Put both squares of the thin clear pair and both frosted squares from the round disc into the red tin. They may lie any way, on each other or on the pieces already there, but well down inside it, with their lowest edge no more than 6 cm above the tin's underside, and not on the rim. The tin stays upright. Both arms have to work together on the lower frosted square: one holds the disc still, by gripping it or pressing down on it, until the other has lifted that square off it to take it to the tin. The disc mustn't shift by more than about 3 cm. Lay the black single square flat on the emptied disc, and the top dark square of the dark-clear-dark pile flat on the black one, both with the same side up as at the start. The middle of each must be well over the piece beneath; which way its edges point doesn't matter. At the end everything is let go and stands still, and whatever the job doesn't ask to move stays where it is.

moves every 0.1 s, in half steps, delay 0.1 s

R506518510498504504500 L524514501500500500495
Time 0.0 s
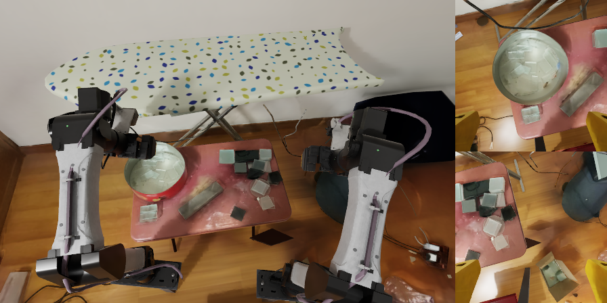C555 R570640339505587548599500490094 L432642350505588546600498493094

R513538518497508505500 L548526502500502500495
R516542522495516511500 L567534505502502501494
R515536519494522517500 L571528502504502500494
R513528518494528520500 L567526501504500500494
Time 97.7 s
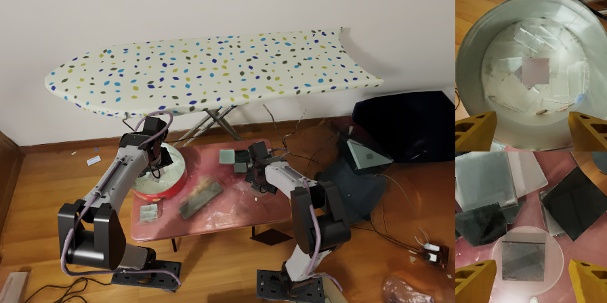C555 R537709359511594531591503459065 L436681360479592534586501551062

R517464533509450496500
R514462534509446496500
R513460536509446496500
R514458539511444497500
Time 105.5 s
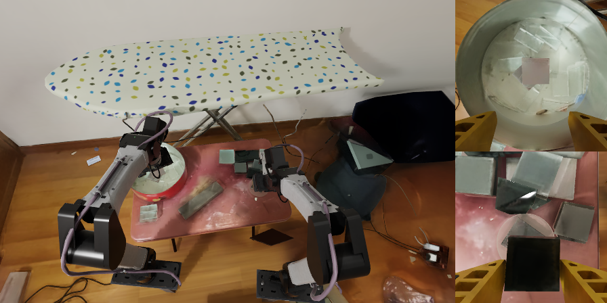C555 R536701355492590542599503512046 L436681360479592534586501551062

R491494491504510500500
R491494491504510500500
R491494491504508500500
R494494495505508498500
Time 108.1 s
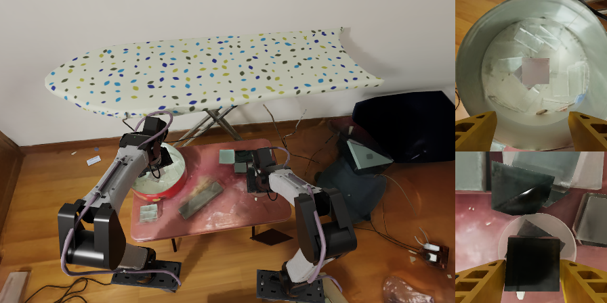C555 R532711356498594534600500506046 L436681360479592534586501551062

R499514515494500499500
R500514513
R500510513
R500506513
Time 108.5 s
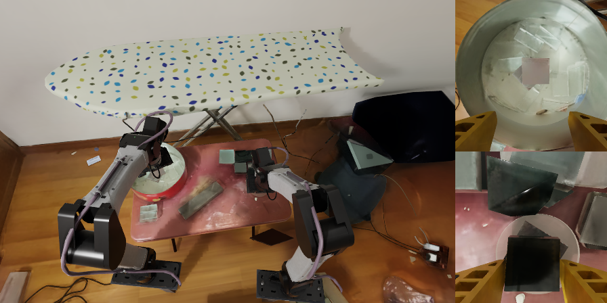C555 R532712356498595532600500506046 L436681360479592534586501551062

R500506513
R500506513
R500506513
R502504510
R501500507
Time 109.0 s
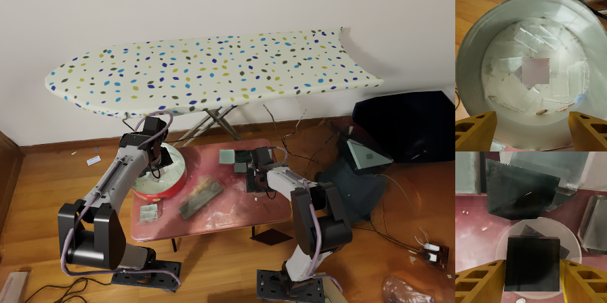C555 R532713357498595532600500506046 L436681360479592534586501551062

hold
hold
hold
hold
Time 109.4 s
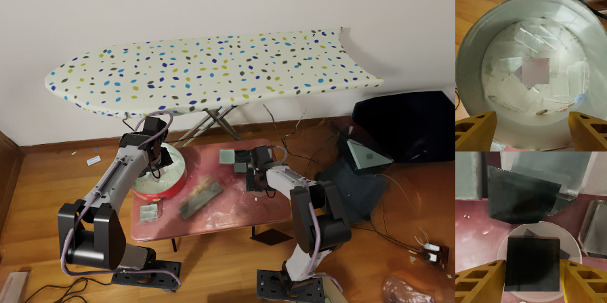C555 R532713358498595532600500506046 L436681360479592534586501551062

R500500500499498502514
R500500500500498500514
R500500500500500500508
hold
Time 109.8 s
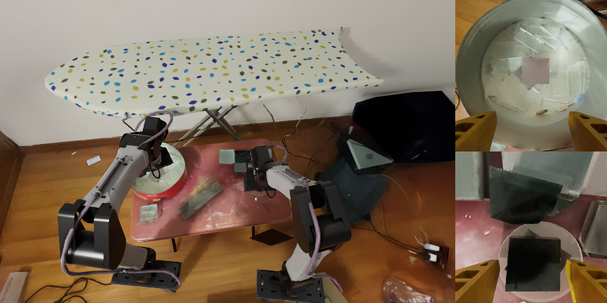C555 R532713358498595532600500507059 L436681360479592534586501551062

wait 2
R501486503504500502500
R499468506510500503500
R498444508518500505500
R495418509528500507500
R497400496534500508500
R499404479532500507500
